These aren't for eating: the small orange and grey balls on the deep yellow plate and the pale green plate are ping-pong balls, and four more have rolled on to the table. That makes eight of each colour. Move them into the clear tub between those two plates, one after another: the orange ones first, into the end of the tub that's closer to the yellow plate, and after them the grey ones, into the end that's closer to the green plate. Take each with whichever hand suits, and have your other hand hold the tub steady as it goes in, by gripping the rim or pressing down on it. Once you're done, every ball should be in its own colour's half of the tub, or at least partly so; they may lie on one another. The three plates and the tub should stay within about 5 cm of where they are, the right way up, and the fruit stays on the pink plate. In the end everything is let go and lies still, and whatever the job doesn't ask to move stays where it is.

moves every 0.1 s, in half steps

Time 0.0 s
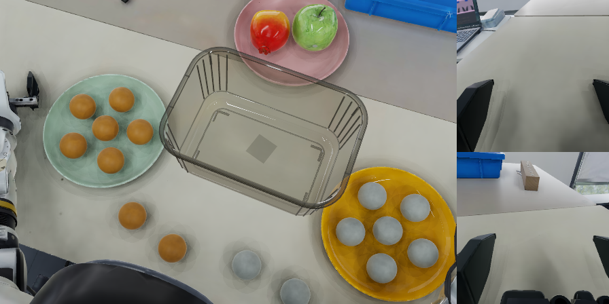C569 R605663296564514576577490437082e543646231 L406668351478527594596523516082e429643265

R491494509494492502460 L508494499496510501467
R480488522489482504460 L519488500492522501467
R466482532481472506471 L529476499490532501480
R460480537477468508490 L534462501491538503500
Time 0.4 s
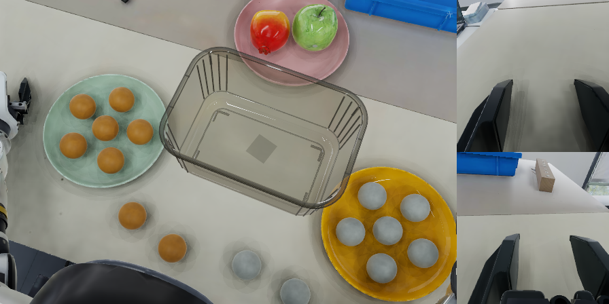C569 R602660300554521581584486447040e545645230 L409669349490535593597524502050e426642264

R453478537475466508500 L543450503492544503500
R449478536474466511500 L545442502492544503500
R445472537474466511500 L548444499492544501500
R442474534474466511500 L551446496492544501500
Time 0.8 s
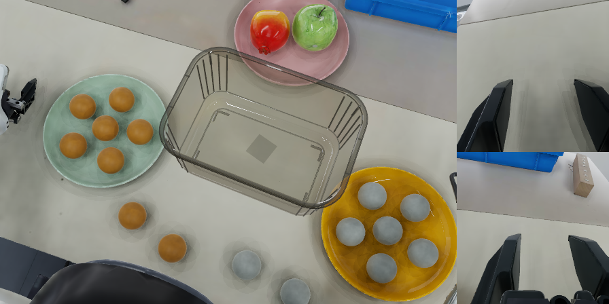C569 R593655306536536586593482468038e550641231 L416664348513544589594523474050e421638263

R440474528474468511500 L552446491490544501500
R437474525472468511500 L553446489490544501500
R431470521472468511500 L554446484490544501500
R430468517472468511500 L554444484490544501500
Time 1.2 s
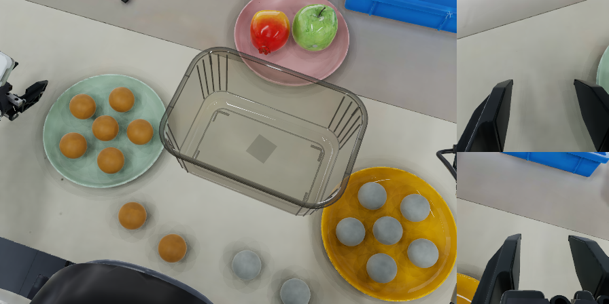C569 R583649311517551584598483491038e555634235 L424658345534554577584520449050e416632264

R425470515470468512500 L556446479490544501500
R425470510470468512500 L558444477490542501500
R451482504480480509500 L542456486496528501500
R449484500480482509500 L540456487496528501500
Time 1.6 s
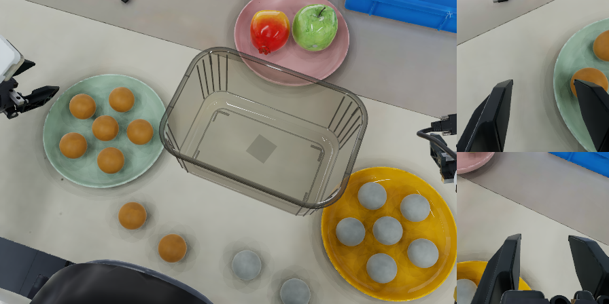C569 R572644313501564577599487510038e558627240 L432653340548561562571515431050e414627266

R441476501478478509500 L545452483496532501500
R450474502483482506500 L536454488498528501500
R448480496481482506500 L539456483497528499500
R439476495479480507500 L544454479496532499500
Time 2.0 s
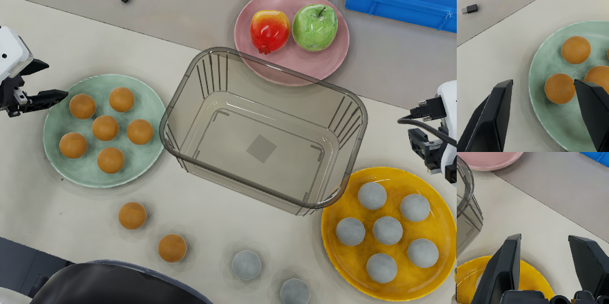C569 R562639314490572569597491523038e559620244 L438649336557566549558510419050e413623268

R446470497482482508500 L539454483496528501500
R448476494482484508500 L540458480496526501500
R449478494482486508500 L535462480496524501500
R451476493483486506500 L536462482498524501500
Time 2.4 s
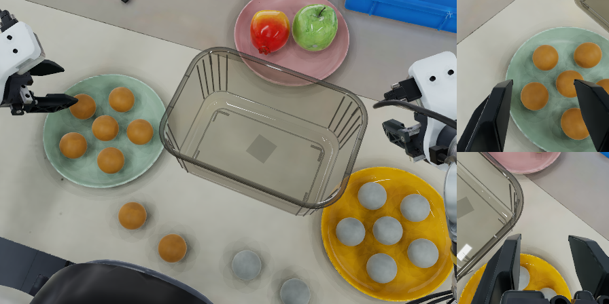C569 R552634313481578560593496535038e558613249 L445645332563570535545504411050e413619270

R462484494485490507500 L530466488500520500500
R477492495491496505500 L526470489502518499500
R491496499496500506500 L524470490503518501500
R496494501 L524472490504516501500
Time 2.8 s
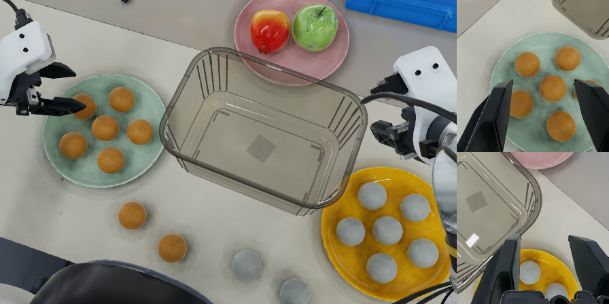C569 R549633312478581554592499539038e558610251 L449643329565572525536500407050e413617272

R497490503 L519472494504514501500
R497490505 L517476494504512499500
R497490505 L516474497504512499500
R499492504 L516476497504510499500
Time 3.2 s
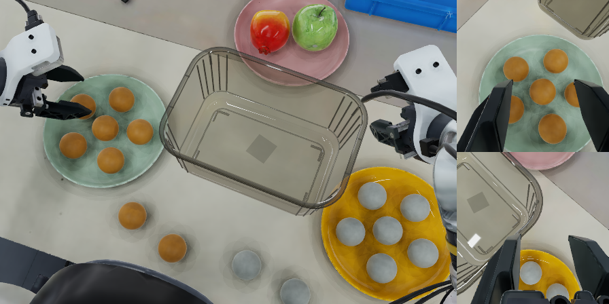C569 R549633312478581554592500539038e558610251 L452643326566573519530498405050e414616273

R499494503e504488494 L516474499506510498500
R499496503e504490494 L511476501508508497500
L506476504508506497500
R500504500 L504476507510504499500
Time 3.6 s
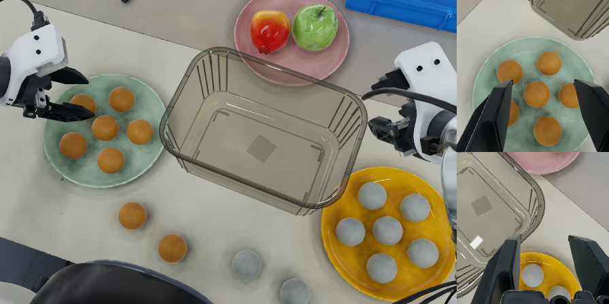C569 R548632313476580555592501539038e558609251 L453642325567573516527496404050e414616274

L503476509510502499500
L503476509510502499500
L501478510510502499500
L503482508508502497500
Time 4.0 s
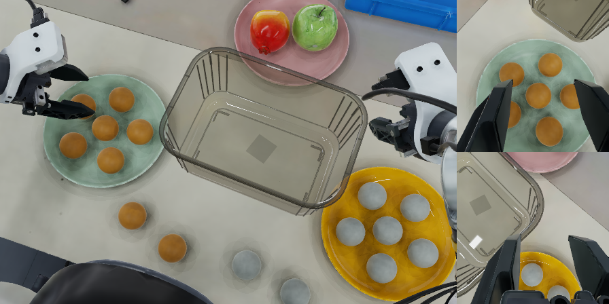C569 R548632313476581554592501539038e558609251 L453641326567573517526498404050e414616274

L502486506506500498500
L501492504
hold
hold
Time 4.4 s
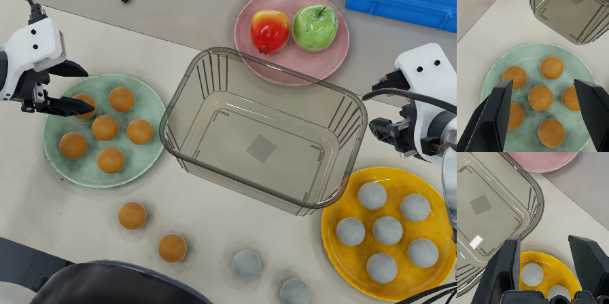C569 R548632313476581554592501539038e558609251 L454640326567572518526500404050e414616274

hold
R488504515 L514526497500502500500
R476508529 L528552497500504500500
R478508528 L526556496
R484516528 L525562494499506503500
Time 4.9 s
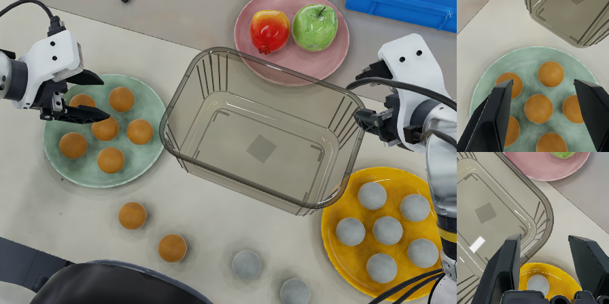C569 R544634316475580554592502540038e555610255 L458646326569571517525499403050e415620274

R485522532 L529570492497506503500
R477524537 L535580491497508503500
R486516528 L525564494499506504500
R494520519 L522552497
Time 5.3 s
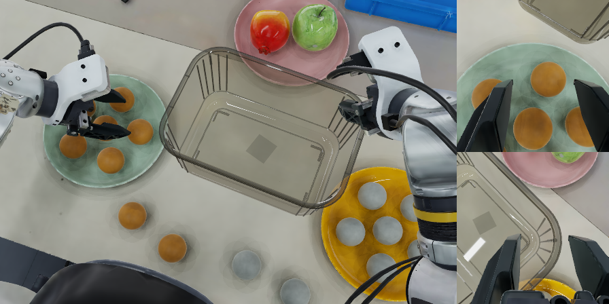C569 R541638321475581554592502539038e552612259 L463657325569571514521498402050e418625275

R499524511 L522546495501504502500
R500526506 L522542495
R499520504 L517536494
R497514505 L515530495499504503500
